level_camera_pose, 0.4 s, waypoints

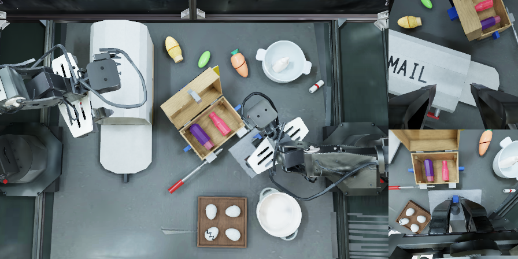R 166 720 59, -24 93 29, 78 1 62, 14. L -187 608 131, 35 93 11, 31 -1 -95, 45. Camera 851, 1 99 11, 100 -1 0
R541680265476593529578501562014 L453652283535593511531499405045

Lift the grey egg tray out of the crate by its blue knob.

R545691262475593528577501564000 L453652283534593511532499405046
